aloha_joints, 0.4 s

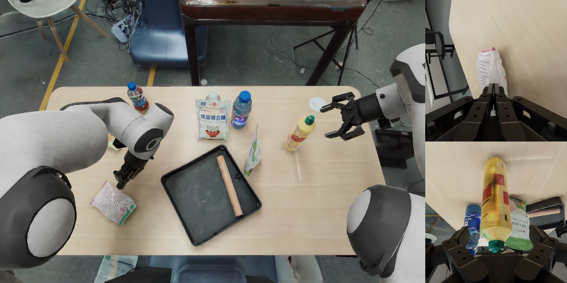R joints -11 34 -18 -89 46 91 -1, 604 -365 207, -6 71 -71, -100 -7 1, 85. L joints 9 31 -15 -121 32 99 -125, 382 309 63, -62 50 -61, 49 -37 -79, 1. Camera 223 -32 895, 38 3 -92, 8 -100 -1
[0.151, 0.542, -0.259, -2.108, 0.557, 1.736, -2.183, 0.02, -0.193, 0.599, -0.308, -1.558, 0.809, 1.582, -0.026, 1.00]

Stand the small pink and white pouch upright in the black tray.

[0.340, 0.301, -0.241, -2.333, 0.558, 2.049, -2.007, 0.00, -0.193, 0.599, -0.308, -1.558, 0.809, 1.582, -0.026, 0.99]
